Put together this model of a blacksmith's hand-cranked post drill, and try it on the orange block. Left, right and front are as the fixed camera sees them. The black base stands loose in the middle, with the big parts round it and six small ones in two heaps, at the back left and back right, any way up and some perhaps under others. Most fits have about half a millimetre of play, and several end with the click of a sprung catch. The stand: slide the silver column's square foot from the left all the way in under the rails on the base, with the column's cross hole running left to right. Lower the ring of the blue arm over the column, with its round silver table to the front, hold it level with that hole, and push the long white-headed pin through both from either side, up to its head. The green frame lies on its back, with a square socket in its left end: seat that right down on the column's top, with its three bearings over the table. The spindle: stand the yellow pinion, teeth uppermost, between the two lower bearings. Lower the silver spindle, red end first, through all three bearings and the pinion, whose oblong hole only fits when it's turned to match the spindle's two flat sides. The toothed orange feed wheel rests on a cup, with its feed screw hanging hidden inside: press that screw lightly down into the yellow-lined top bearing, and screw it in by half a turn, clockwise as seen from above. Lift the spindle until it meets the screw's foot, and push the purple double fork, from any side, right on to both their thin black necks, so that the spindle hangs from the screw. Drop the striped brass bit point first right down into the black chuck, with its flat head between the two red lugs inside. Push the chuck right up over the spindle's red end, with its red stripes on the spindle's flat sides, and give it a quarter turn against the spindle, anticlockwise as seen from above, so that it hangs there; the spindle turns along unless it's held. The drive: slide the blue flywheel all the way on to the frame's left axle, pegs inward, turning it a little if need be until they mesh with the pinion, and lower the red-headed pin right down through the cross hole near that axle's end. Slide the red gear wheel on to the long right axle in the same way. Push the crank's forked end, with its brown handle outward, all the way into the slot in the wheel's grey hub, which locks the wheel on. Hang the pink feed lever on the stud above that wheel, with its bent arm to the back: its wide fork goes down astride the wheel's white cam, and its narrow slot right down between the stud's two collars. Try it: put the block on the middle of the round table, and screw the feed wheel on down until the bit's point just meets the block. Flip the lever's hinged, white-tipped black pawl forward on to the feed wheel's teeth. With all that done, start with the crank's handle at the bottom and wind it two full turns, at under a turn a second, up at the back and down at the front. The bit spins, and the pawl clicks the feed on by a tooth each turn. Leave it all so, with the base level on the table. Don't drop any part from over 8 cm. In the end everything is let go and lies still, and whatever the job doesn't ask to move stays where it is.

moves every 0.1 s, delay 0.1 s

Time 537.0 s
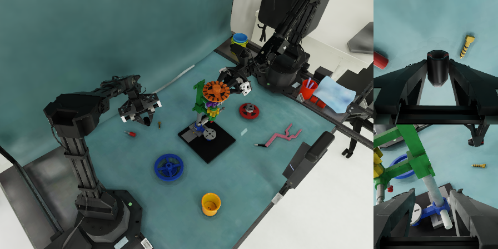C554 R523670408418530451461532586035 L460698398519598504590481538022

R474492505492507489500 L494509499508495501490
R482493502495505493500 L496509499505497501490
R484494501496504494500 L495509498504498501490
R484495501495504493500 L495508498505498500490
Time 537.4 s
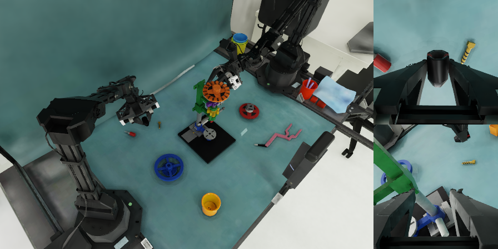C554 R517669410418536455472542586035 L458698398518597514588478541022

R482495502495504493500 L495508498505497500490
R486496501498503496500 L496509498502498501490
R488495499498502497500 L498509498502499501490
R489495497498502497500 L498510497502499501490
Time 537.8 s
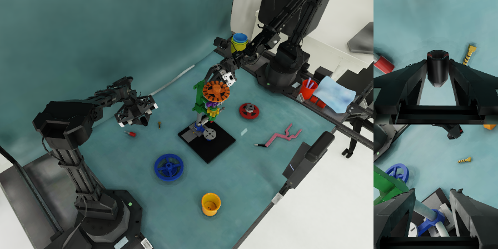C554 R514668412419541457480548585035 L457698398518596521587475543022

R488494499497502496500 L497509498502499501490
R487494499497503496500 L498509498502499501490
R488495500497503496500 L498508498502499501490
R490495498498502497500 L498509499
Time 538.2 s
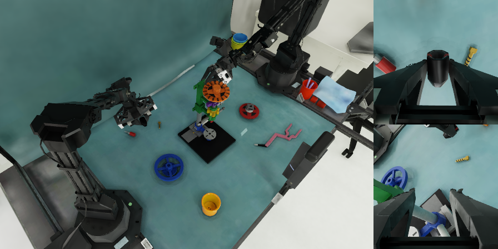C554 R511668413420545459486552584035 L456698398517595525586473543022

R492494498 L498509498
R494495497 L499509499
R495494496 L499509498
R495495496 L499509498
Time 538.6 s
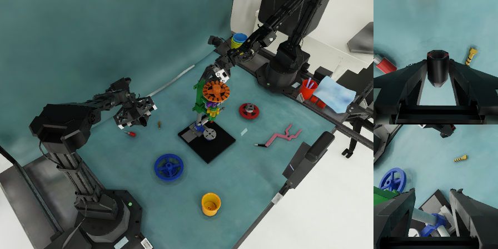C554 R510668413421546460488553584035 L456698398517595526586473543022

R495494496 L499509498
R497496497 L499509498
R498498498 L500508498
R499499498 L499506498
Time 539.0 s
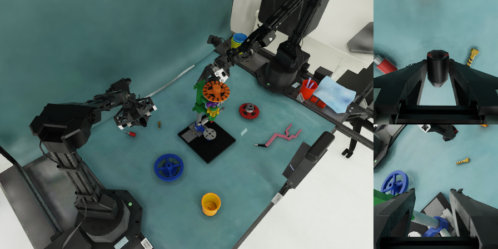C554 R509667413420545459488554583035 L456699398516595526586474543022

L500503499
L500502500
hold
hold
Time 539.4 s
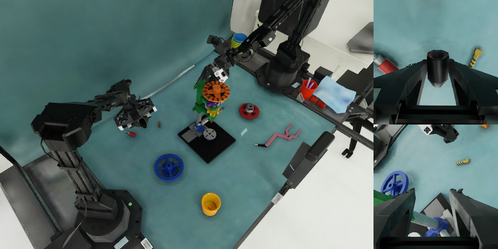C554 R509667413420545460488554584035 L456700398516595525586474543022

R493499502497502496500 L498500500505498500490
R486498505495505491500 L496500500508497500490
R481498508493508487500 L494498500511496500490
R480499509493509486500 L494494500512496500490
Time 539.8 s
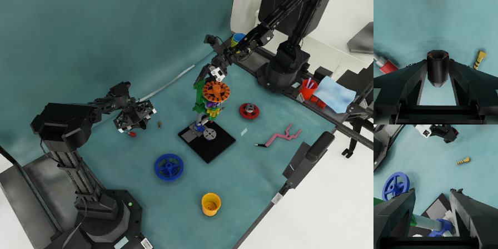C554 R506667413422549460494557582035 L455701397515594530586472544022

R480500508493509486500 L493494500512496501490
R481500507493508486500 L492495500512496501490
R482500506493508487500 L493494500512496501490
R483499506493508487500 L493495500512496501490
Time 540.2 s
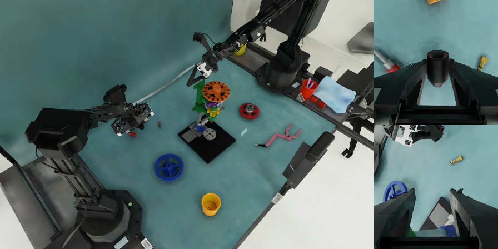C554 R499667415429560463514564576035 L452701397512589544584467544022

R484500505494509487500 L493495500512497501490
R484500505495509487500 L494495499512497501490
R484500504496508487500 L494495499512497502490
R483500505495508486500 L494494499512497502490
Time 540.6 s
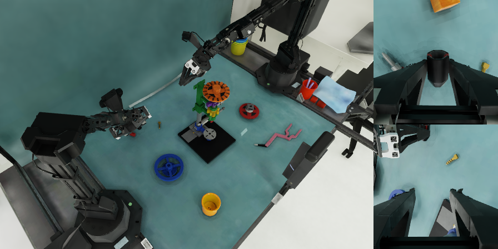C554 R494667416435567466531565569035 L450700396509583555583463542022

R483500505495509486500 L495495498512498503490
R484500505495510486500 L495494498512498502490
R484499503495510486500 L495496497512499503490
R485500502496509486500 L494498497513499504490
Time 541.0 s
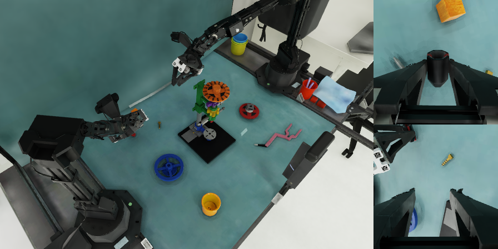C554 R489669416444576468549562561035 L447699396504575566582460541022

R485500503497509486500 L493498495514500506490
R486501502497510486500 L493496495514500507490
R486501502497510486500 L492496494513500507490
R487501501497510486500 L493496493513500508490
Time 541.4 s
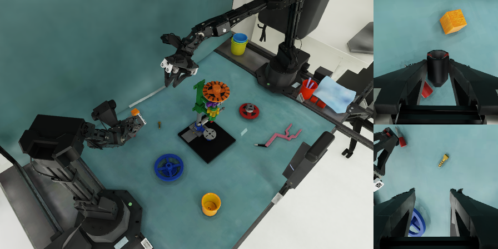C554 R483671416457585471568552551035 L443697394497561579584459535022

R487501501498511486500 L493495492513500509490
R487502501499511486500 L494494492512501509490
R488502498499510487500 L495492491513502511490
R489502497499510487500 L495489490513502512490
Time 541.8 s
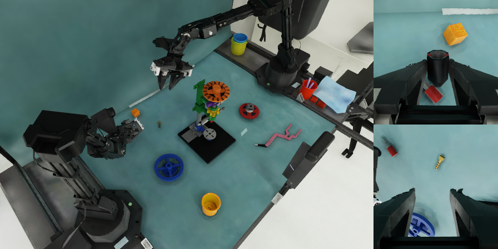C554 R478674415469591474582539541035 L439694392491547588588463528022

R491503495500511487500 L499485488513504513490
R492503493501511487500 L502481488512505513490
R492505492502511487500 L508479488511506513490
R493507490502510488500 L513477488510507512490
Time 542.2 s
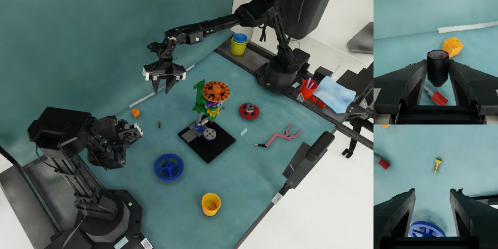C554 R474678413482596478593524528035 L439687389490531594595474519022

R495509488502510489500 L521473489510510510490
R496511486502510489500 L526471490509512509490
R498505489502507493500 L520479492506509506490
R500506490502506494500 L522479496506510505490
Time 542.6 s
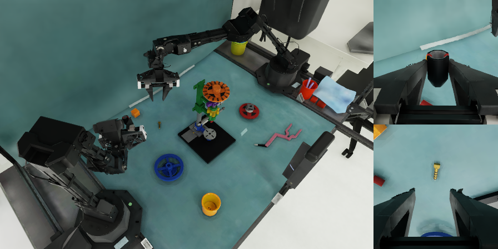C554 R472685410494598482598509518035 L447677386498519598598483505022

R499506489502507496500 L524477501507511505490
R500509489502507495500 L525475502508511505490
R500502492501504498500 L519483502506508504490
R501502492501503498500 L510488503507505505490
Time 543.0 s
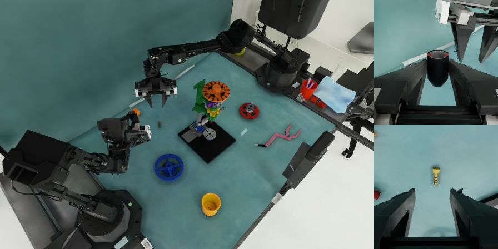C554 R471691407499599485599503511035 L453670386508512599599489494022

R501503493501504499500 L504492504507504505490
R501506493501504498500 L502493505507503506490
R501503493501503499500 L499495505506502505490
R502497494 L500496504504501503490
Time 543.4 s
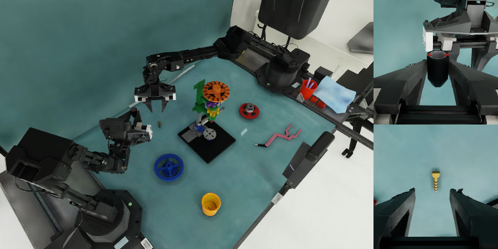C554 R470696406501599486600500507035 L454668386511505599599495489022

R502496495 L499498504503501502490
R502496496 L499499504503501502490
R503498497 L498498504503500502490
R504500497 L498498504503500501490
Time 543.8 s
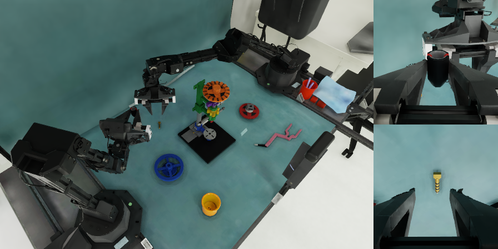C554 R470698405500599486600501507035 L454667387512502599599498488022

R504500497 L498499504503500501490
R504497497 L498499504503500501490
R504495497 L499499503
R504492498 L500499502
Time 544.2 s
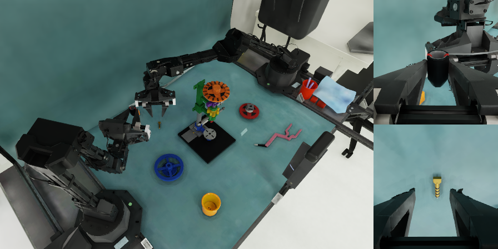C554 R470700405500599486600501507035 L453667388512499599599499488022

R505492499 L500499502
R504491498
R503489498
R502489498
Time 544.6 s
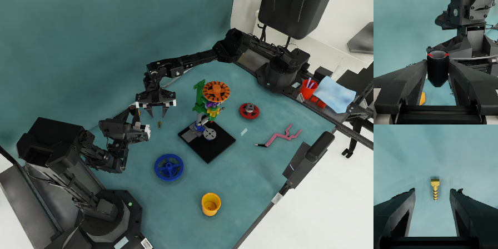C554 R471701404501599486600500506035 L453667388512499599599500488022

R501488499
R500489499
R500492500
R500497500
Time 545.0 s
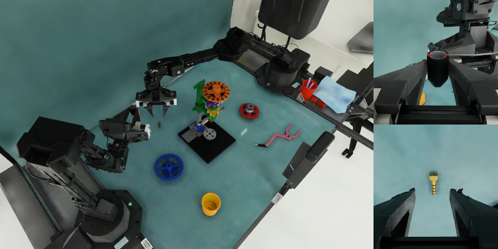C554 R471698404500599486600501506035 L453667388512499599599500488022

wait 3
R498499499499500501500
R497500499499499503500
R498503499
R498505500500499501500
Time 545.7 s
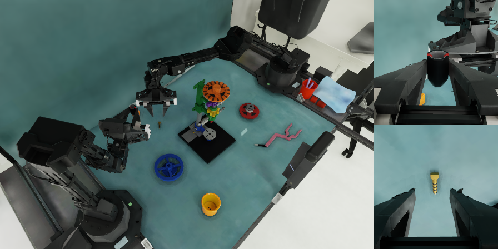C554 R471698404498599485600503506035 L453667388512499599599500488022

R500508500
R501510499500499499500
R501510500
R501512500
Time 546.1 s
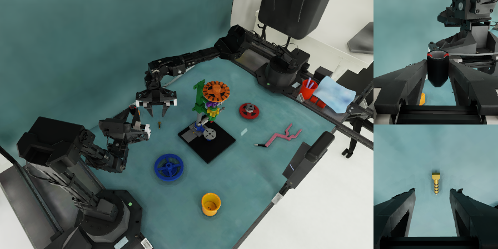C554 R471699404498599485600503506035 L453667388512499599599500488022

R501515500
R501516501501499498500
R501513501
R501516500
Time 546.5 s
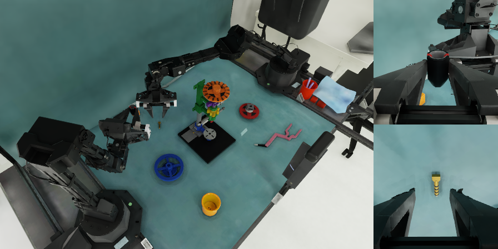C554 R471700404498599485600503506035 L453667388512499599599500488022

R501520499
R500519500
R500519500
R501522501
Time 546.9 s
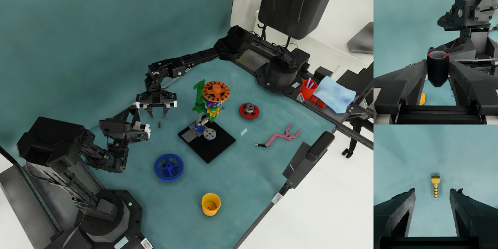C554 R470701403498599485600503506035 L453667388512499599599500488022

R502524501
R503524501501498497500
R503524502501499497500
R504523502501500497500
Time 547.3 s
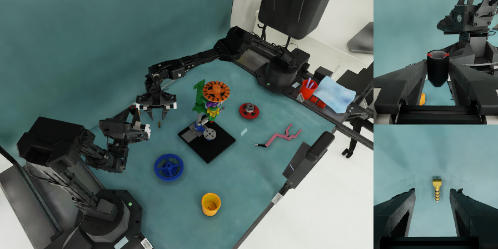C554 R470704403498599485600503506035 L453667388512499599599500488022

R504521502501500497500
R503518502501500497500
R503517502501500497500
R503516501
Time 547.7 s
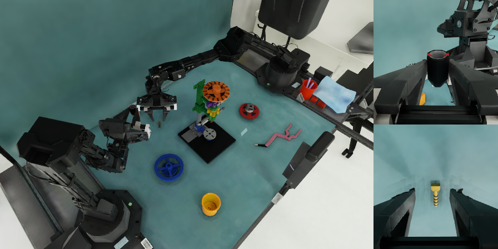C554 R471705403498599486600503506035 L453667388512499599599500488022

R503516501
R502515501
R502512501
R501506501
hold
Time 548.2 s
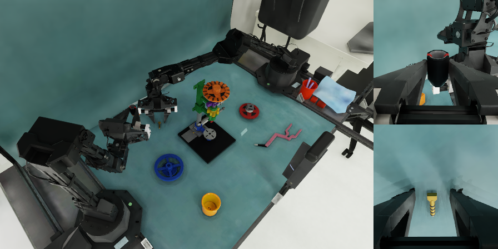C554 R472709404500599486600500506035 L453667388512499599599500488022

hold
R500500500
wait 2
R500500500500500500465
R500499500500500500465
R500500500500500500480
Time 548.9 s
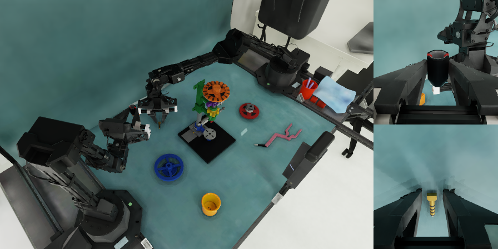C554 R472709404501599486600500506010 L453667388512499599599500488022

R500500500500500500491
R500500500500500500491
R500500499500500500491
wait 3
R498485499500500501491
R497470499499500502491
R496467498499500503491
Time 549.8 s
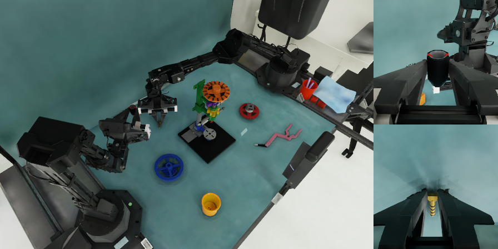C554 R472707404501599487600500507010 L453667388512499599599500488022

R500467506502499503491
R504465513505498503491
R506461518507498505491
R507462520508498506492
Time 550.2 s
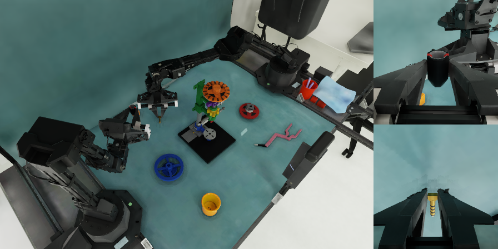C554 R473700407500600492600500507009 L453667388512499599599500488022

R507463520508497507491
R508465520509496507492
R508465519509496507492
R509467518510496507492
